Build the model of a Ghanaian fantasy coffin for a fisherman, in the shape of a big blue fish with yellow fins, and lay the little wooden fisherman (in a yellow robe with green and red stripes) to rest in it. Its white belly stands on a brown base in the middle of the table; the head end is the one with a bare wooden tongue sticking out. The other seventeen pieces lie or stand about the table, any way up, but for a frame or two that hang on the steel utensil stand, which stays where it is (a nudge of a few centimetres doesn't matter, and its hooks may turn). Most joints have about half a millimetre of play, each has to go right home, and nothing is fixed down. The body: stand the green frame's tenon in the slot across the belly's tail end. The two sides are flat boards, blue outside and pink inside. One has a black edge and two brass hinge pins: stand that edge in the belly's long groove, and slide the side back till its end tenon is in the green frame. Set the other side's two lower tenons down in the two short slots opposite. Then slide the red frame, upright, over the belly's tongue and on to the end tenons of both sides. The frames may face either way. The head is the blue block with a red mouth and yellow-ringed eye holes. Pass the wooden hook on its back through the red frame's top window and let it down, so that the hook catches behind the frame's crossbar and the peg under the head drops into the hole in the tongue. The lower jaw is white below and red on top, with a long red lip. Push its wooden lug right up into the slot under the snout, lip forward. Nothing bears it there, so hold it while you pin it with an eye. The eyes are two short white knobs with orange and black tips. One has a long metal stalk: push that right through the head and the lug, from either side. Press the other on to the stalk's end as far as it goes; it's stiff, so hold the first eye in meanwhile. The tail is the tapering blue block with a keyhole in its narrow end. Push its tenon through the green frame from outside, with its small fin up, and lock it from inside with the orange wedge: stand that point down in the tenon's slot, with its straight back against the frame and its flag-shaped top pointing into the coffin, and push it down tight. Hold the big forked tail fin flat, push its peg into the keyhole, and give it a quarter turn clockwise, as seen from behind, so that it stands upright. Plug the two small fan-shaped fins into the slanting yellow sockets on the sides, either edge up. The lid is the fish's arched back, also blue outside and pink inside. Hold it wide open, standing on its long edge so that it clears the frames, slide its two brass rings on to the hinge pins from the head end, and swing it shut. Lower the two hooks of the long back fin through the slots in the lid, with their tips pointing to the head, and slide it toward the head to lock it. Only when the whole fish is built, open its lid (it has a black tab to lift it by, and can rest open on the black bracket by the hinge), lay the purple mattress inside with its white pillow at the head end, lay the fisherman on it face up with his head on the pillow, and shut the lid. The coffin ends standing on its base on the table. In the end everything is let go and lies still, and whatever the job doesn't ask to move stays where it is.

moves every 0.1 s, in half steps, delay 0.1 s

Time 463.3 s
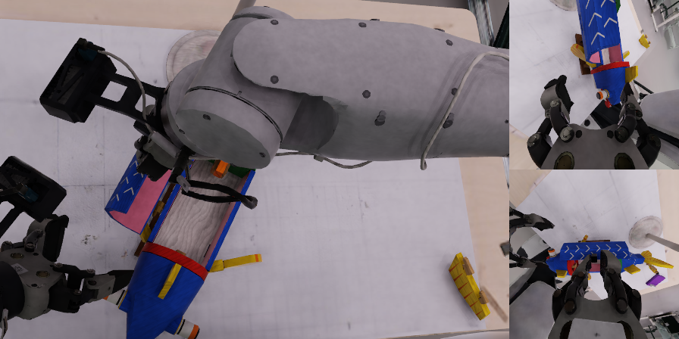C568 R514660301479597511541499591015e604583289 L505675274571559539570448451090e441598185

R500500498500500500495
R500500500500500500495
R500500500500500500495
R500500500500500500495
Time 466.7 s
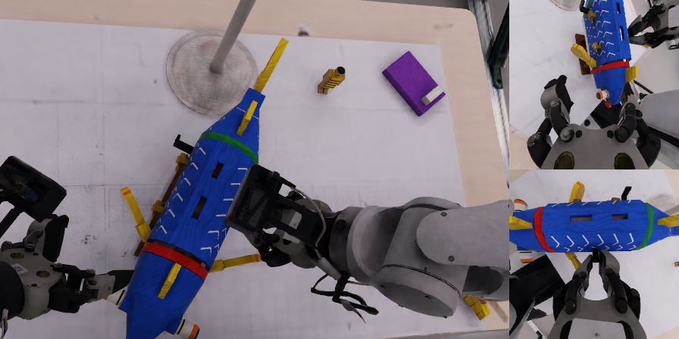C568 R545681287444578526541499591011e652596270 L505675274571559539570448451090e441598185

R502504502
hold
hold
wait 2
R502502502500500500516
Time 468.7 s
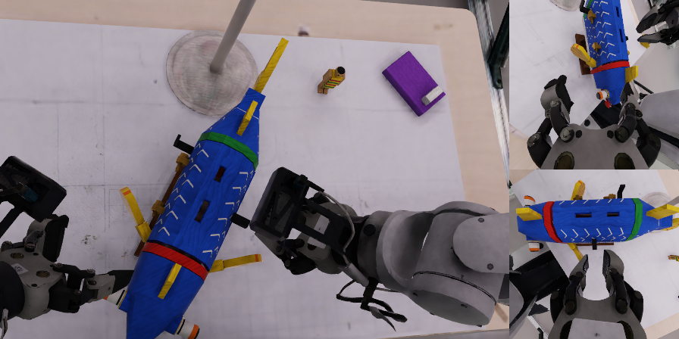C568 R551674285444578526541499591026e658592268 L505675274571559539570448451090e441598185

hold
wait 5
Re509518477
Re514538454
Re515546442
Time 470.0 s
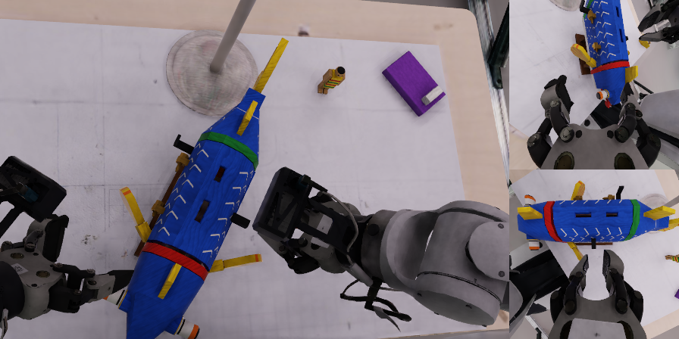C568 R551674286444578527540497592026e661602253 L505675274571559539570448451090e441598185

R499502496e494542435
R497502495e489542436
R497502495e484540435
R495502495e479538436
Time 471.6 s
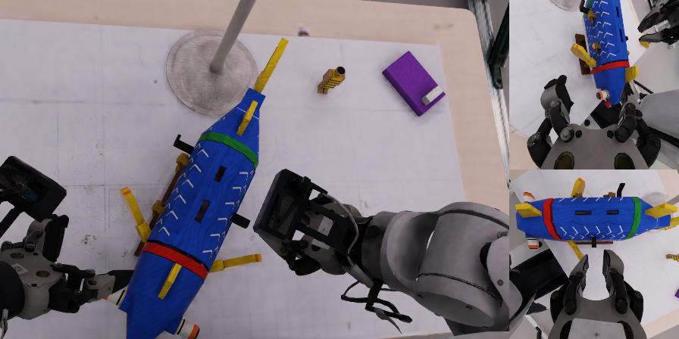C568 R552674285444579526540498592026e638626208 L505675274571559539570448451090e441598185

hold
hold
hold
R529494496500508500510 L509486504493498494460
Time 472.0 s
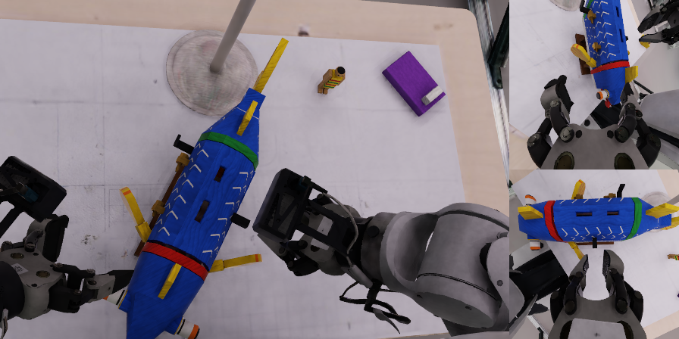C568 R551674285444578526541499591026e637626206 L505675274571559539570448451090e441598185

R557486490498516500510 L519474508484496490460
R558488488496516499507 L518472510486496491460
R560494487498514498500 L522470511486496491474
R569498486498514498500 L528468510482494488486
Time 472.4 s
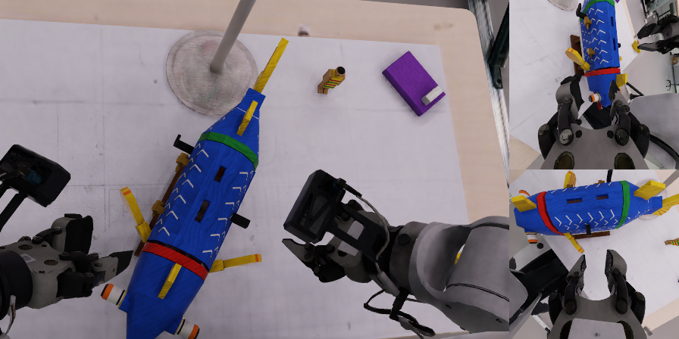C568 R561672284447579531549499587036e641622201 L508671276573558536568439459042e441598186

R575500484497514497500 L534460514483494486500
R552500489498510498500 L523474509490498492500
R551504491498510498500 L525472510490498492500
R562508489498512500500 L532468511482494490500
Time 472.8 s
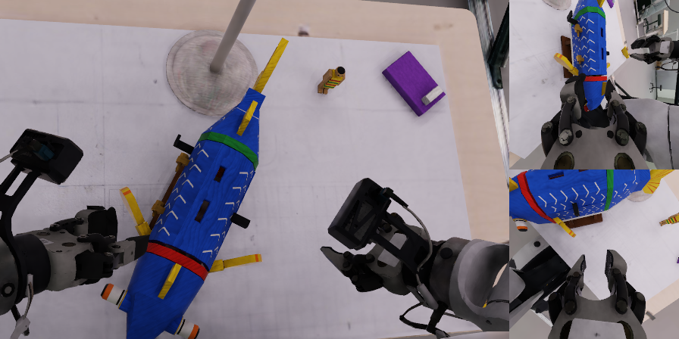C568 R573672282451580534557500582036e647616194 L513665278576556532564430469033e441599189

R575510486497514497500 L539460517480494487500
R552508487497508497500 L528472512490498492500
R550508488498508500500 L528472512490498490500
R560512489500510500500 L536468512482494488500
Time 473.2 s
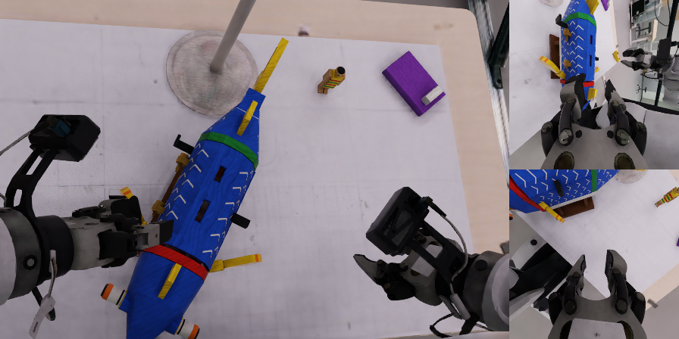C568 R585673280454581537563501578037e652610188 L519658280579554529560423480033e442602192

R575518484498512498500 L541460517480494487500
R550514486497508497500 L530472511490496492500
R552516487497508497500 L528474512490496490500
R560518489498512500500 L536472512482494488500
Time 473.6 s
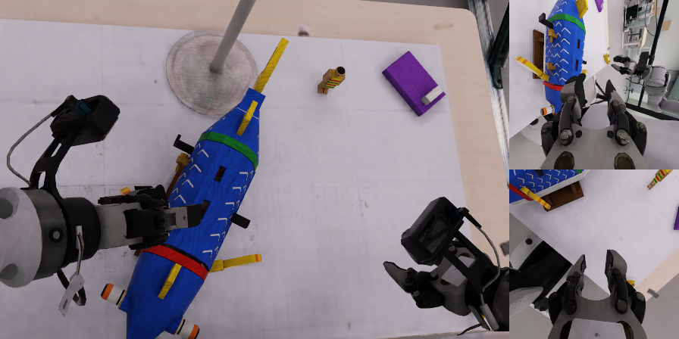C568 R596675278457581540568500573037e655603183 L525652283582551526555417492033e444606195

R575524484497514497500 L541466517481494485500
R550516486496508499500 L530474511488498491500
R550518488496508499500 L526478512490498492500
R560522489498510500500 L534476514484496488500
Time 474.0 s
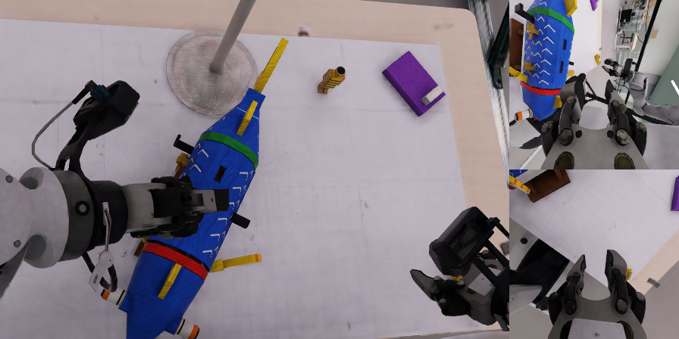C568 R607678276460582542573501568037e656599179 L532647285585548523548412504033e448610198

R573528485498512498500 L540474515481494485500
R548520488498510498500 L526482510488496491500
R547522490497510497500 L523486509488496491500
R557526490498512500500 L526486510482494488500
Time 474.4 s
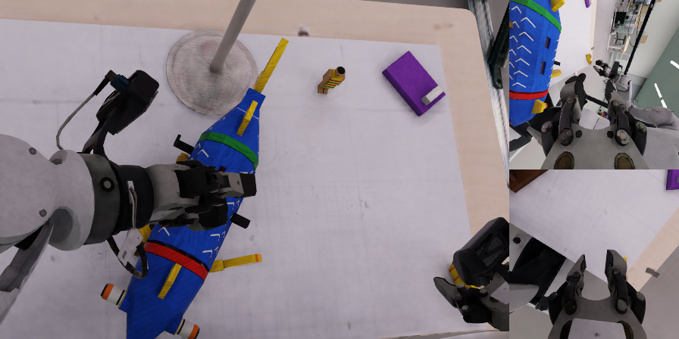C568 R619682274464583543578501563037e656595177 L538643288587544521541410516033e452614202

R570532487498514500500 L532482511481494485500
R548522488498510500500 L523488509488496491500
R545524490496510499500 L517492508489498494500
R551530491498512500500 L515496505487496493500
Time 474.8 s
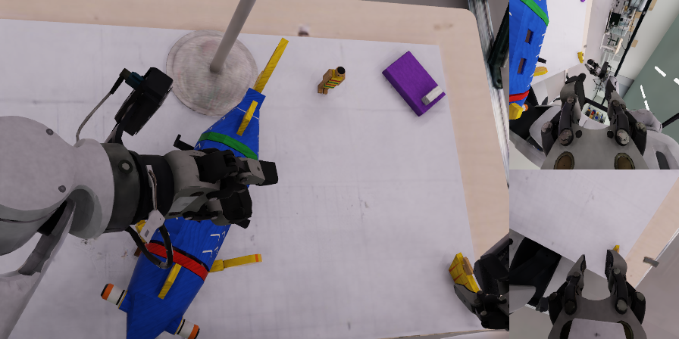C568 R629687272468583545582501557037e656594175 L543640290590539520533410528033e456617204

R557532490498514498500 L517496506488496491500
R544526493498510498500 L513496505490496492500
R533522497498508500500 L507498504495498497500
R527520498500508500500
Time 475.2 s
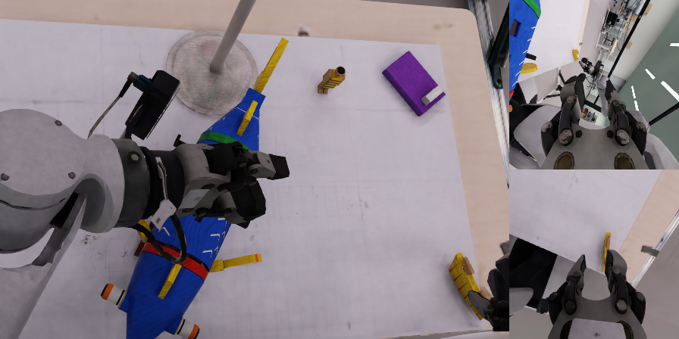C568 R639693270472584546586501550037e655595175 L545640291591536519528411536033e459618205

R523516499500508500500
R519514498500506500500
R516512501
R514510501500504500500
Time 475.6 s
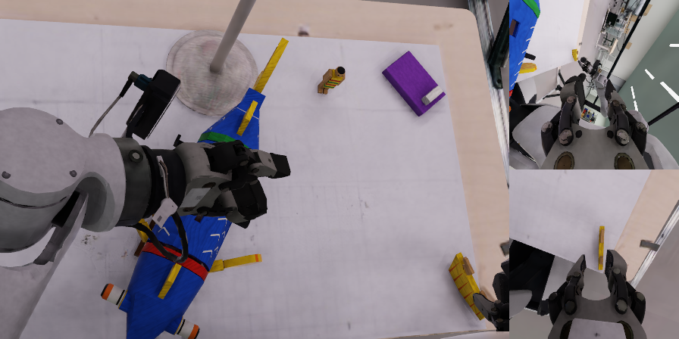C568 R643696269474584547588501547037e655596175 L546639291591536519528411536033e459618205

R512510501498504500500
R510510500500504500500
R510508500500504500500
R506506499
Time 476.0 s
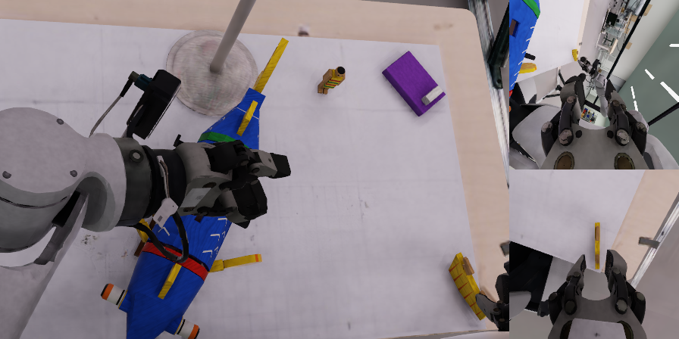C568 R645698269476585547589501545037e654597176 L546639291591536519528411536033e459618205

hold
hold
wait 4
R499510504
R498522508
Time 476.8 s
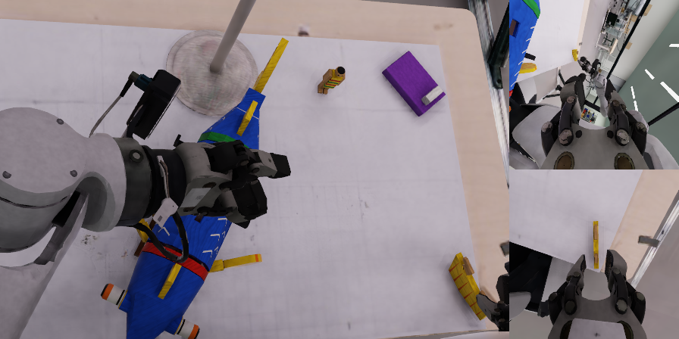C568 R646699269476585547590501544037e654597176 L546640291591536519528411536033e459618205

R496528509
R495528511
R495524511
R498520510
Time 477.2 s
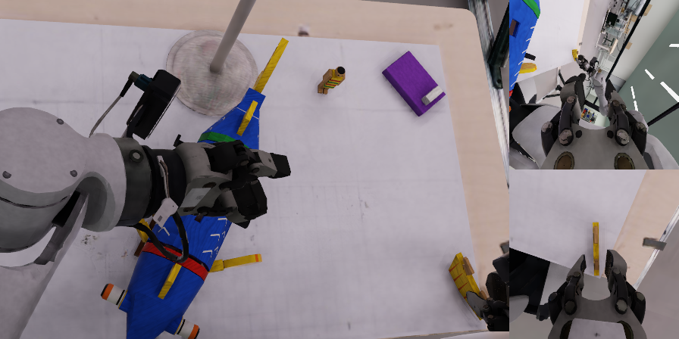C568 R645704271476585547590501544037e654601179 L546640291591536519528411536033e459618205

R498516508500502498500
R499510504
R497510503
R499512504
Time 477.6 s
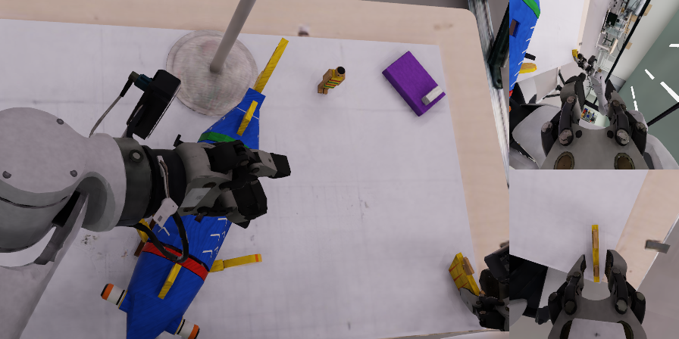C568 R645707272477585548590501543037e653603181 L546640291591536519528411536033e459618205

R499514506
R499514506
R499508504
R500502502500500500463
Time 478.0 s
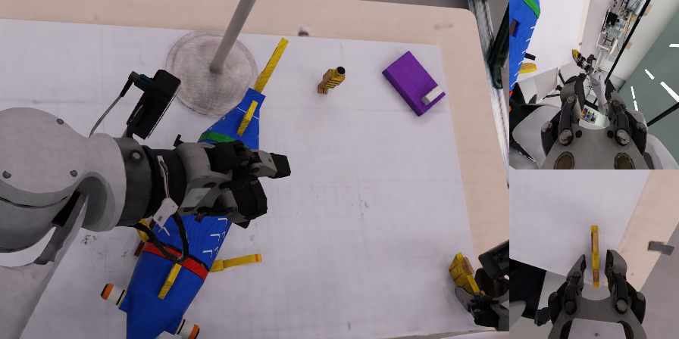C568 R645710273477585547590501543037e653605182 L546640291591536519528411536033e459618205

R500500500500500500463
R500500498500500500477
R500500498500500500490
R500500500500500500490
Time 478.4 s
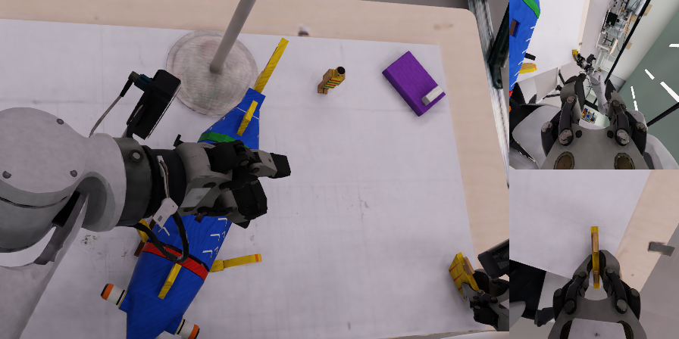C568 R645710273477585548590501543011e652605182 L546640291591536519528411536033e459618205

R502500500500500500490
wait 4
R500486498
R500472498
R498464502502498498490
R495464503504496499490
R483462504512490501490
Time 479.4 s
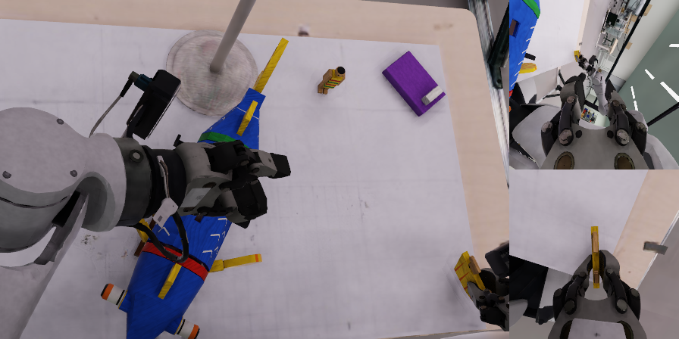C568 R644705273477585548590500543011e653602180 L546640291591536519528411536033e459618205

R472458508522484501490
R459454507528478502490
R453450508530478503490
R446450511531478501490
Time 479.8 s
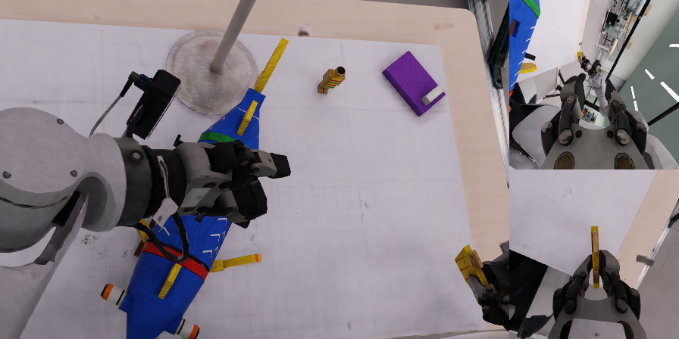C568 R638696276470575559585493553011e654598177 L546640291591536519528411536033e459618205

R440450511531476501490
R434448512530476503490
R435448514530476503490
R431450516530476503490
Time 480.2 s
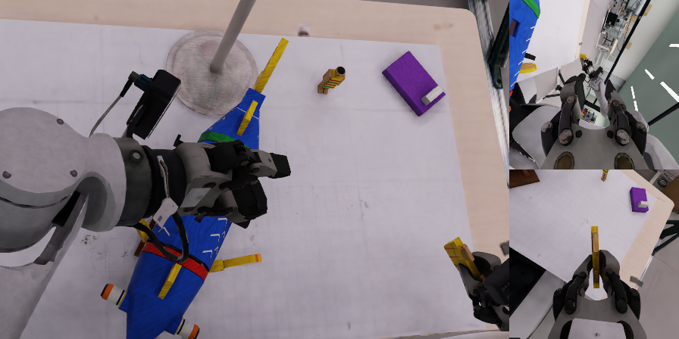C568 R626685279459560569575480563011e654596175 L546640291591536519528411536033e459618205

R429450515530476503490
R425450516532476503490
R426448521533478501490
R423450522532478503490
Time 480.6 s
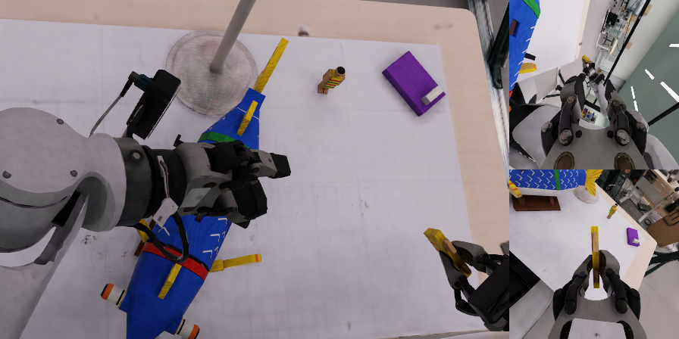C568 R612675282446543573564465568011e655596176 L546640291591536519528411536033e459618205

R422450522532476503490
R428456519530478503490
R435460518528480502490
R454472514520484500490
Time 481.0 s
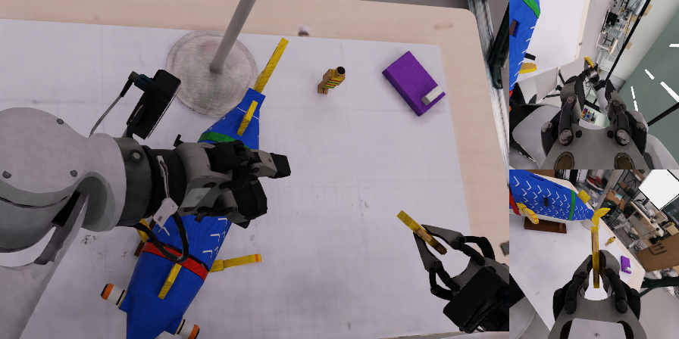C568 R598665286434526571554451568011e655600180 L546640291591536519528411536033e459618205

R452472514522484501490
R443468516526482502490
R454476512520486502490
R454474514520484500490
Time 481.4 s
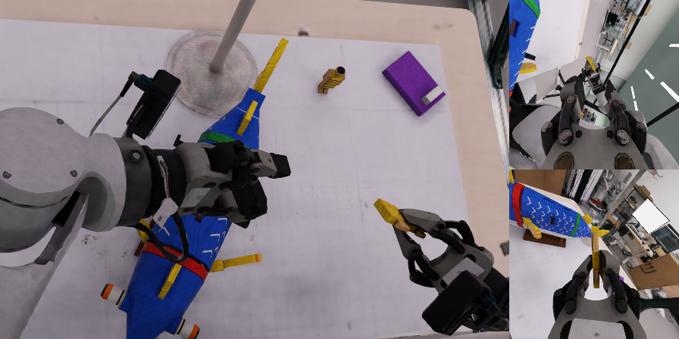C568 R587660289426514566547440565011e655605185 L546640291591536519528411536033e459618205

R444470514526480502490
R458474513520486502490
R458480513520486500490
R444474514528480502490
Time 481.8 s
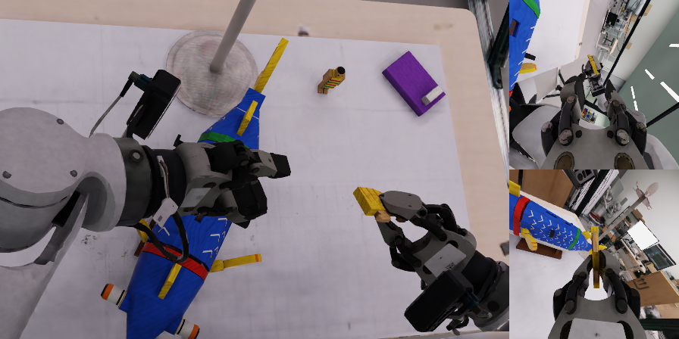C568 R578655291419504559540431560011e654610191 L546640291591536519528411536033e459618205

R439470517532478503490
R449474517530480503490
R464482513520486502490
R471486510518488502490
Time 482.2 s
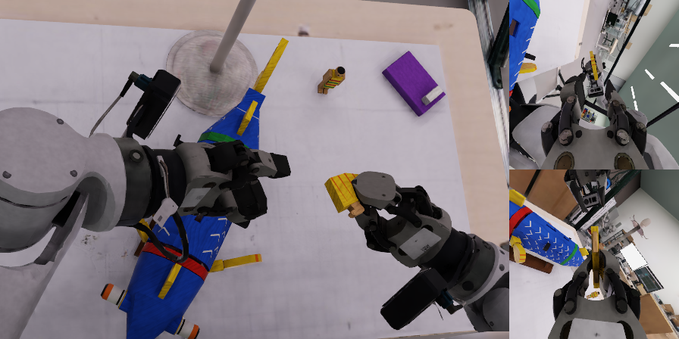C568 R568650294412492546533420551011e652616200 L546640291591536519528411536033e459618205

R472488506518488500490
R474488509516490501490
R478490505514492501490
R485494503508494500490
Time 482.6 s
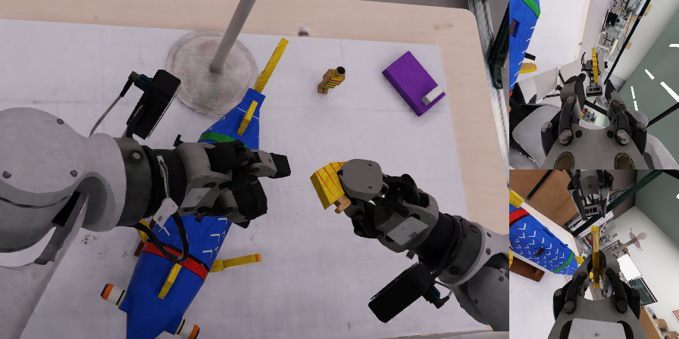C568 R564648295409487539531416544011e650619205 L546640291591536519528411536033e459618205

R487494503508494502490
R485494503510492502490
R485494505512492501490
R485494505512492501490
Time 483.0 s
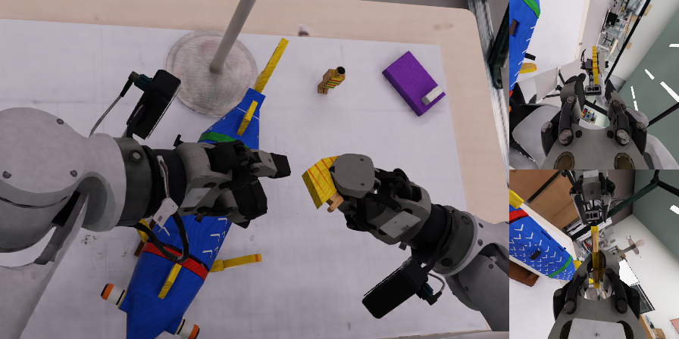C568 R560647295407484533529413539011e648621209 L546640291591536519528411536033e459618205

R487494501508494500490
R494496501
hold
hold
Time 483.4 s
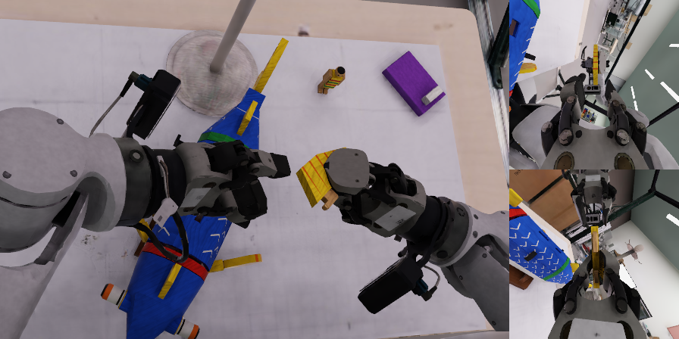C568 R559646296406483529528411536011e647622212 L546640291591536519528411536033e459618205

hold
L510504502
L520510504500502498500
L526510504
L525510506
L525508506498502498500
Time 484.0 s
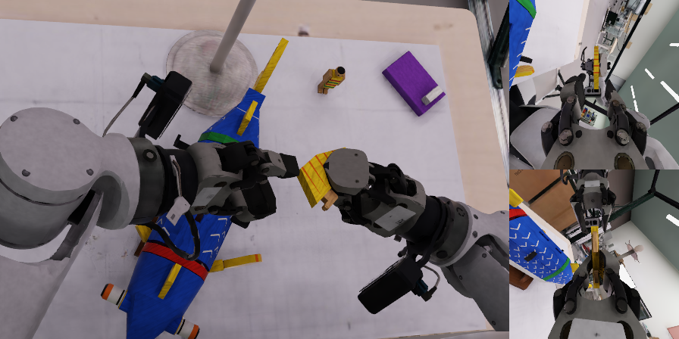C568 R559646296406483529527411536011e647622212 L549641292592536518528411536033e461620206

L521508505
L518506504
L510502502
L508502502
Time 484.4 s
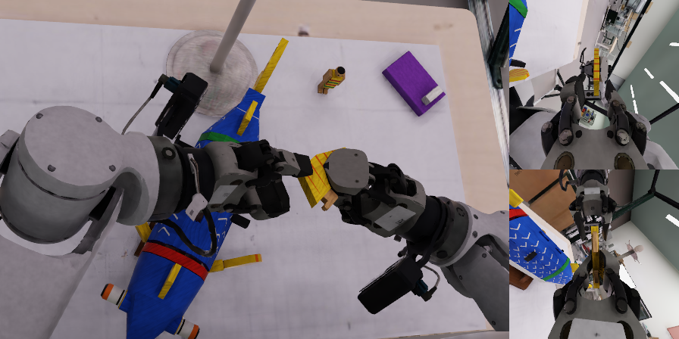C568 R559646296406483529527411536011e647622212 L553643292592535517527411537033e464621209

L512504503
L514504503
L514504503
L508502502500502500468
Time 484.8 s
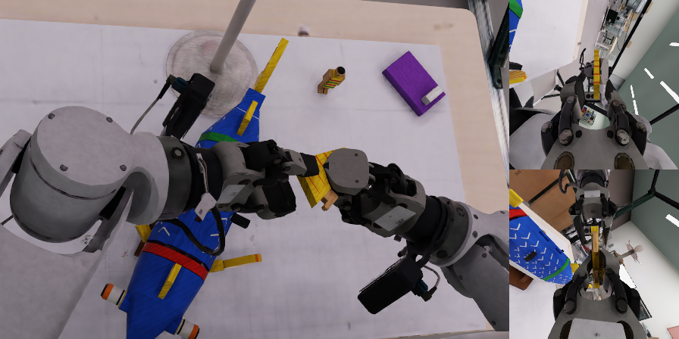C568 R559646296406483529527411536011e647622212 L555644293592535517527411536033e465622209

L502500500500502498468
L500498500500500498481
L500500500500500500491
L500500500500500500491
